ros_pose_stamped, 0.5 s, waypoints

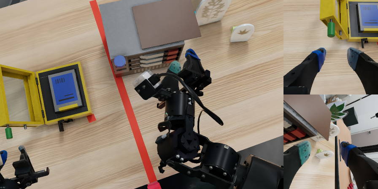R 312 -160 198, 86 -43 -28, 2 -51 86, 43. L 257 250 139, 76 -8 -65, -10 -100 1, 34. Camera 137 -2 817, 21 -8 -98, -35 -94 0
right_pose: {position: {x: 0.3118, y: -0.1599, z: 0.1982}, orientation: {x: 0.760, y: 0.251, z: 0.423, w: 0.425}}
right_gripper: {position: 0.0428}
left_pose: {position: {x: 0.2575, y: 0.2503, z: 0.1387}, orientation: {x: 0.907, y: -0.043, z: 0.418, w: 0.024}}
left_gripper: {position: 0.0338}

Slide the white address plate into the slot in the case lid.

right_pose: {position: {x: 0.3072, y: -0.1912, z: 0.1599}, orientation: {x: 0.599, y: 0.389, z: 0.406, w: 0.570}}
right_gripper: {position: 0.0334}
left_pose: {position: {x: 0.2573, y: 0.2502, z: 0.1385}, orientation: {x: 0.907, y: -0.043, z: 0.417, w: 0.025}}
left_gripper: {position: 0.0343}
